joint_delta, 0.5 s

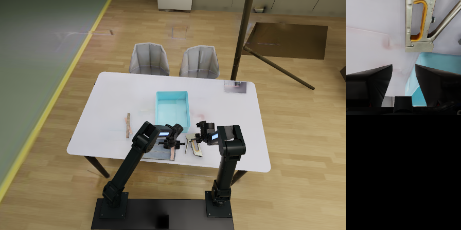R joints 5 108 42 10 -1 -6, 378 -224 131, 49 8 -87, -16 99 0, 33. L joints -37 149 97 -33 0 -33, 345 -30 30, 0 -4 -100, 8 100 -4, 31. Camera -152 -27 1216, 54 -1 -84, -1 -100 0

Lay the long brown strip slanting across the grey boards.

R500500500500500500499 L513451472481499511511
